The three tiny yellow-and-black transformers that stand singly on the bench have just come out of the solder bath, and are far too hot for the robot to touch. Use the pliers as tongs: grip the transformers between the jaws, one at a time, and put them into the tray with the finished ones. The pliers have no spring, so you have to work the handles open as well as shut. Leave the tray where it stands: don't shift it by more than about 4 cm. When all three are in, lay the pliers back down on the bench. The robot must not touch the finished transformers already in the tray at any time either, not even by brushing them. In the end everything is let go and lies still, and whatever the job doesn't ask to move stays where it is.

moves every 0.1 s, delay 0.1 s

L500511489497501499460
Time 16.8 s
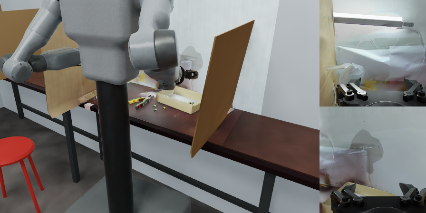C524 R531592565530527591595498469090e494532414 L450595640556529577581502441089e358571509

L501522479493502499460
L500520482494501500460
L501519481494501499470e486489499
L502523477493502499482e483487500
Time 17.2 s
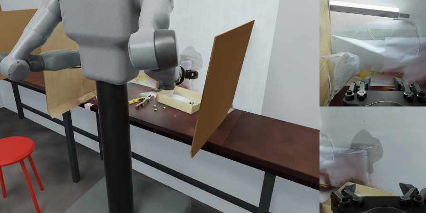C524 R531592565530527591595498469090e494532414 L450601634558534575580497440045e356568506

L501527474492503500491
L501526474492502499500
L501527473492502499500
L501526474492502500500
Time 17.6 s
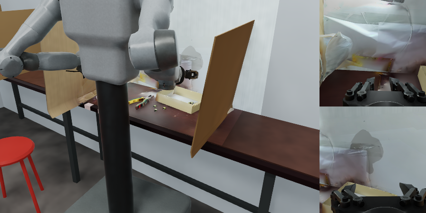C524 R531592565530527591595498469090e494532414 L451611624560540569578490438032e352564505

L501526475492501500500e491491499
L502527473492501500500e491491500
L501527473493502500500
L501525475493501500500
